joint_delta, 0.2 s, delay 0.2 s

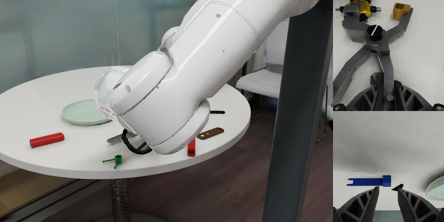R joints 4 -69 -52 -83 -44 13 31, 585 -120 40, 70 6 -71, -7 100 1, 29. L joints 68 -40 -38 -98 -20 20 -42, 355 64 15, 12 -69 -71, -98 -18 0, 12. Camera -180 770 465, 53 -75 -39, -82 -58 0

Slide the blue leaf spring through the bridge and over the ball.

R441462508614507473460501 L500500500500500500500488
